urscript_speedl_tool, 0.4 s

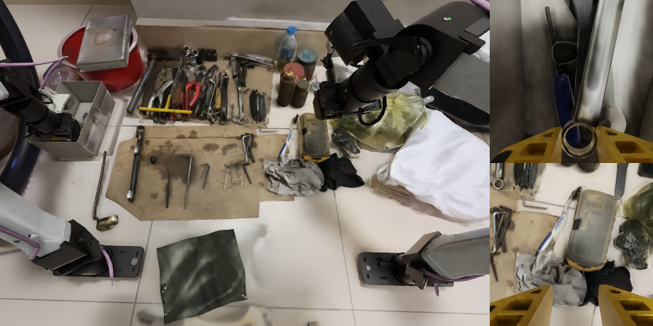R 179 386 327, -7 91 41, 99 0 17, 31. L -526 558 380, -13 98 18, 99 12 8, 23. Camera 617, -1 89 46, 100 1 0

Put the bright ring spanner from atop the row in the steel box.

speedl(in_tool([0.000, 0.000, 0.000, 0.00, 0.00, 0.00]), a=5) # right
rq_move(171) # right
speedl(in_tool([0.000, 0.000, 0.004, -0.01, -0.01, -0.01]), a=5) # left
rq_move(255) # left
